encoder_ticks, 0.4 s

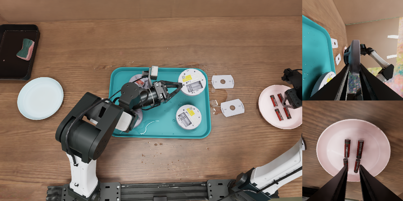R joints -38 119 89 -63 1 -53, 299 -483 55, -5 2 -100, 26 -97 -4, 27. L joints -28 121 41 78 44 -82, 345 -63 135, 31 -95 -1, -11 -5 99, 22. Camera 63 35 809, 33 0 -94, -3 -100 -1
1618,3404,3059,1332,2055,1449,27,1731,3420,2510,2940,2554,1119,22

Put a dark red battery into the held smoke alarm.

1615,3468,3126,1291,2130,1538,27,1731,3420,2510,2940,2554,1119,0
